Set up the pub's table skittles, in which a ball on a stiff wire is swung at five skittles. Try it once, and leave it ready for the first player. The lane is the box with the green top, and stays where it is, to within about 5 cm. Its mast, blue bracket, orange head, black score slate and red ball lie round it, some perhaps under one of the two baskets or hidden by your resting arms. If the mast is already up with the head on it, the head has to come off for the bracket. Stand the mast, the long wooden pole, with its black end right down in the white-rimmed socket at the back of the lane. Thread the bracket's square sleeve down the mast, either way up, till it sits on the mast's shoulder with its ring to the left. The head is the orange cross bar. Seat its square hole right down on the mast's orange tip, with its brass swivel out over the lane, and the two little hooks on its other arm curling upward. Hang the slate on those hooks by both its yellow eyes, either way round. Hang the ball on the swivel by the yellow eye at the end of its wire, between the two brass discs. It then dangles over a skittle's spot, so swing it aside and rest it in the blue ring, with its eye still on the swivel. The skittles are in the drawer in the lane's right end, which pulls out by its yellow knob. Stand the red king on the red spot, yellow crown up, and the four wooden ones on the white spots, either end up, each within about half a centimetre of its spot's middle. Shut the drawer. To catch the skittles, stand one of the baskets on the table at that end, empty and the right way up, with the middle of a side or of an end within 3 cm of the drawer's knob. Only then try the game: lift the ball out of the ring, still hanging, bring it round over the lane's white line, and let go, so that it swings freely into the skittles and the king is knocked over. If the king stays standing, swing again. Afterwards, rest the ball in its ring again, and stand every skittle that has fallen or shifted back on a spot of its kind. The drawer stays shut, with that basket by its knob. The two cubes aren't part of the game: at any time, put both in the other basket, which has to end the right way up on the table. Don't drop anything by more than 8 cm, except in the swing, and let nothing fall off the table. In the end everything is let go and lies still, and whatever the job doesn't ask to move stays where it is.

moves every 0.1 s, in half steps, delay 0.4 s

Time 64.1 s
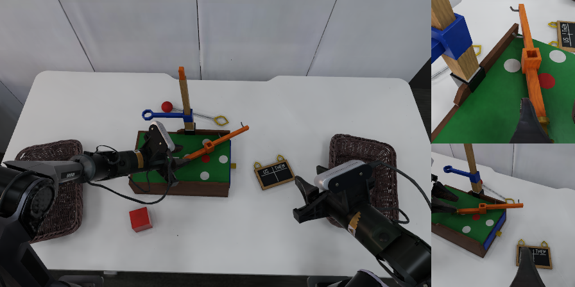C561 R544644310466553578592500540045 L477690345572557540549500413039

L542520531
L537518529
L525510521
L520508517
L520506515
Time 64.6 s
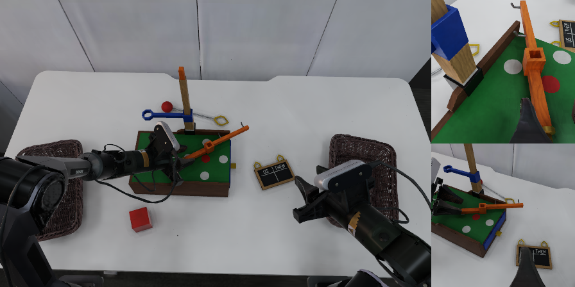C561 R544644310466553578592500540045 L481694347572557540549499413039

L520508515
L519506513
L517506512
L517504512
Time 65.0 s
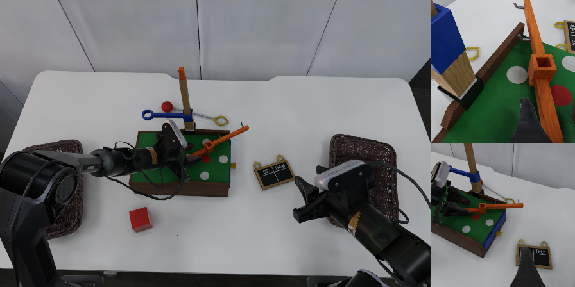C561 R544644310466553578592500540045 L485696350572557540549499413039

L516504514
L515502511
L512500508
L508498507
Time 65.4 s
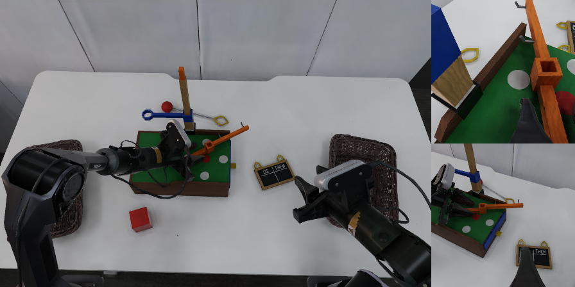C561 R544644310466553578592500540045 L487698351572557540549499413039

L506496506
L504496506
L505496504503500503461
L505496504503500503461
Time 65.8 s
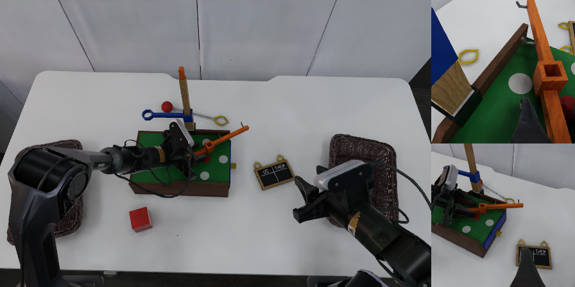C561 R544644310466553578592500540045 L488699352572557540549499413039

L505496504502500501476
L503496503502500501488
L501496503501500498488
L502496501501500498488
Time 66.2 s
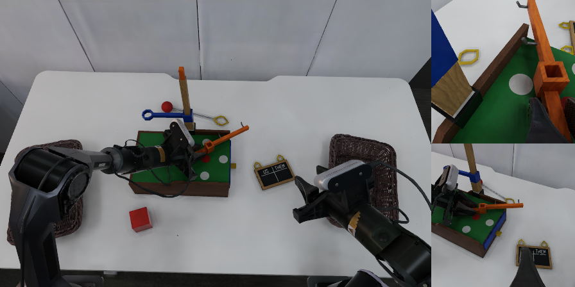C561 R544644310466553578592500540045 L488699352571558540549500413013

hold
hold
hold
hold
